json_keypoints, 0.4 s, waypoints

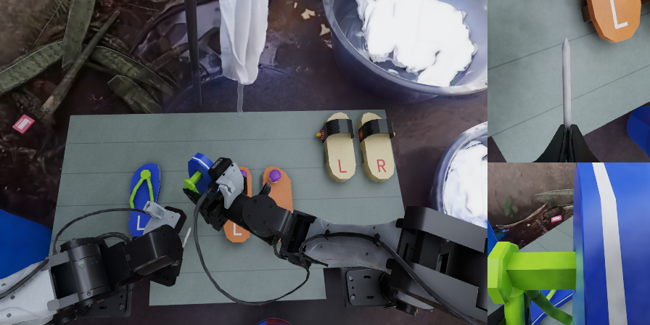R 213 78 269, 54 80 -24, 77 -59 -24, 49. L 77 125 212, 11 -35 -93, -29 -91 31, 4. Camera 55 3 883, 31 -3 -95, -3 -100 2
{"right": {"points": [147.7, -18.6, 297.5, 186.2, 98.5, 277.1, 239.5, 57.5, 260.3]}, "left": {"points": [63.2, 167.2, 323.2, 73.1, 114.5, 215.2, 80.0, 136.2, 207.9]}}

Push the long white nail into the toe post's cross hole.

{"right": {"points": [166.4, -20.5, 301.1, 190.6, 94.3, 272.0, 217.2, 85.4, 272.5]}, "left": {"points": [63.2, 167.0, 323.8, 73.2, 115.6, 215.3, 79.0, 133.7, 209.1]}}
